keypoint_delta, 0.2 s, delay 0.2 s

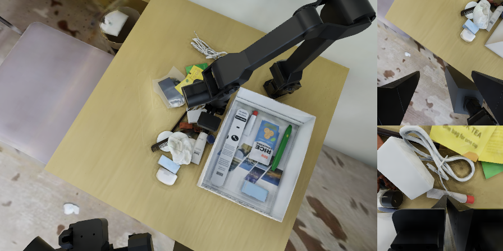R 90 753 239, 0 100 -1, 39 1 92, 0. L -157 551 -117, -4 97 24, 99 0 17, 86. Camera 774, 0 97 23, 100 0 0

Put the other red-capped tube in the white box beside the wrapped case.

R521501552499500501499500501 L500500500504500501496500499
